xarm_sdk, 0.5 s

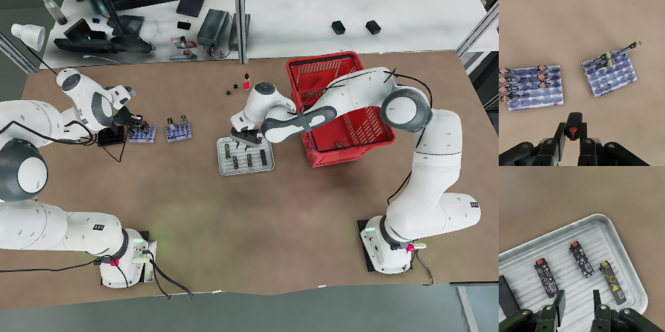R 400 34 88, -12 28 -95, 33 92 23, 36. L 475 468 173, 14 -22 -97, -18 -96 19, 20. Camera -175 15 1166, 41 -1 -91, -5 -100 -1
right.set_servo_cartesian([399.9, 34.4, 88.3, 166.5, -11.8, 163.0])
right.set_gripper_position(345)
left.set_servo_cartesian([474.9, 468.0, 172.9, 168.6, -9.8, -8.6])
left.set_gripper_position(190)

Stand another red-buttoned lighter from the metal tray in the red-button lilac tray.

right.set_servo_cartesian([387.0, 4.5, 36.4, 180.1, 0.2, 182.5])
right.set_gripper_position(353)
left.set_servo_cartesian([513.5, 497.0, 106.2, 169.9, -5.2, -3.7])
left.set_gripper_position(2)
